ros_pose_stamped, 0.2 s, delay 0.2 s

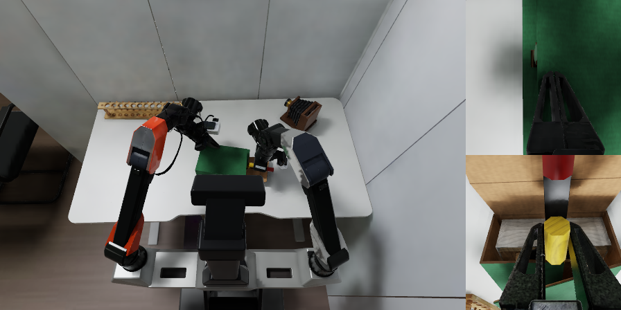R 340 -106 61, 3 20 -98, -99 15 0, 17. L 401 49 106, -11 -69 -72, -99 15 1, 0. Camera -114 -35 986, 48 2 -88, 2 -100 -1
right_pose: {position: {x: 0.3404, y: -0.1058, z: 0.0607}, orientation: {x: -0.650, y: 0.753, z: 0.069, w: 0.078}}
right_gripper: {position: 0.0167}
left_pose: {position: {x: 0.4014, y: 0.0493, z: 0.1058}, orientation: {x: 0.607, y: -0.700, z: 0.241, w: 0.289}}
left_gripper: {position: 0.0000}

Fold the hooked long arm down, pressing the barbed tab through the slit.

right_pose: {position: {x: 0.3403, y: -0.1059, z: 0.0607}, orientation: {x: -0.650, y: 0.753, z: 0.069, w: 0.078}}
right_gripper: {position: 0.0000}
left_pose: {position: {x: 0.4023, y: 0.0497, z: 0.1045}, orientation: {x: 0.608, y: -0.700, z: 0.240, w: 0.288}}
